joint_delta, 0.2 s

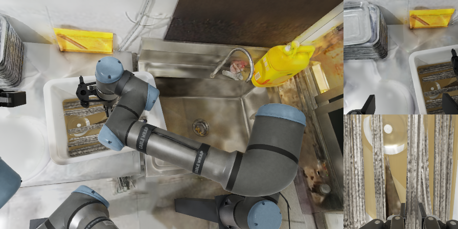R joints -30 -125 -80 -65 90 -39, 469 178 79, 0 0 -100, 99 14 0, 19. L joints -45 -54 -110 -86 71 42, 375 424 416, 47 0 -88, -1 -100 -1, 88. Camera 146 196 955, 30 -30 -91, -10 -95 28

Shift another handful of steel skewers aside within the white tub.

R499499505495500499481
